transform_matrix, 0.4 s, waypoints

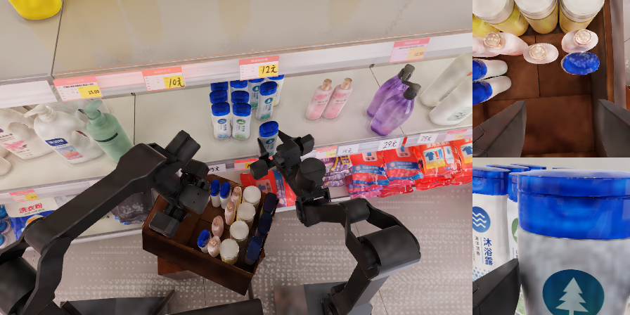R 446 -179 121, 91 41 -6, 41 -91 7, 51. L 267 38 96, -10 -26 -96, -88 48 -4, 38. Camera 56 -58 781, 45 -3 -89, -6 -100 1
right matrix: 0.030 0.411 0.911 0.446 0.087 -0.909 0.407 -0.179 0.996 0.067 -0.063 0.121; gripper: 0.051
left matrix: -0.471 -0.877 -0.099 0.267 -0.839 0.479 -0.257 0.038 0.273 -0.038 -0.961 0.096; gripper: 0.038

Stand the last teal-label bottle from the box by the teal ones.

right matrix: 0.036 0.332 0.943 0.521 -0.005 -0.943 0.332 -0.198 0.999 -0.016 -0.032 0.117; gripper: 0.040
left matrix: -0.961 -0.257 -0.104 0.260 -0.245 0.962 -0.117 0.023 0.130 -0.087 -0.988 0.033; gripper: 0.037
